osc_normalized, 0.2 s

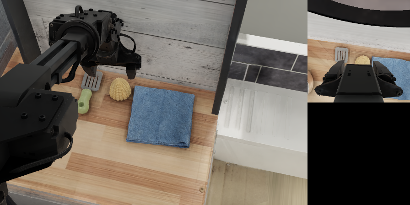R 398 34 68, 27 4 -96, 15 -99 0, 56. Camera 12 -129 607, 53 13 -84, 23 -97 0

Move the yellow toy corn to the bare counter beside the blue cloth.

[0.003, 0.004, -0.002, 0.000, 0.000, 0.000, -1.00]
